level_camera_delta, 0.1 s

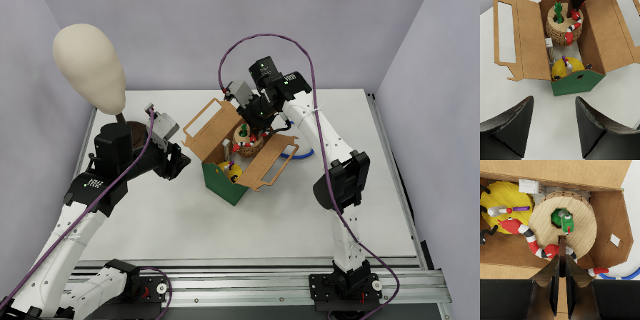R 47 744 573, -42 87 27, 47 -4 88, 7. L -147 662 430, 64 38 67, 72 1 -70, 49. Camera 952, 1 85 53, 100 -1 0

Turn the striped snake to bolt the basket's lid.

R497513499499497500493 L500500500500500500501
